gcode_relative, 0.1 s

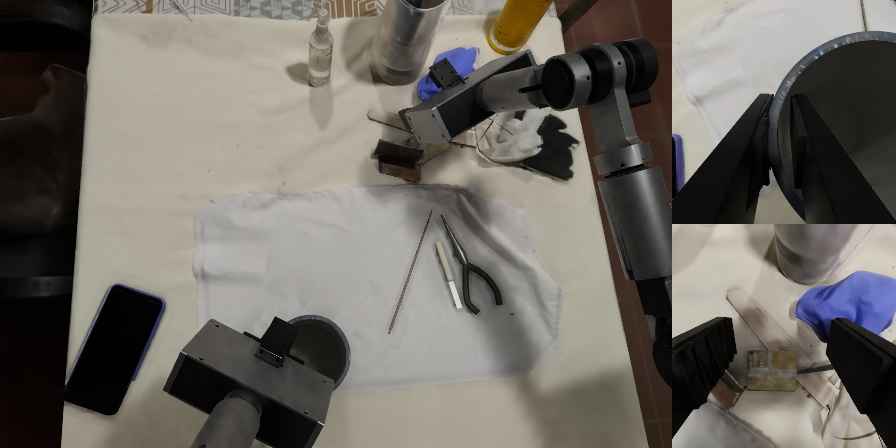R 643 -158 66, 41 18 -89, 49 -87 5, 66. L 329 67 105, 45 -20 -87, -50 -86 -6, 11. Camera 265 49 770, 28 -8 -96, -7 -100 6

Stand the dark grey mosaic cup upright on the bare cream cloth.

T2 G91 G1 X1.0 Y0.4 Z0.6 A0.0 B0.0 C0.0 S0.0
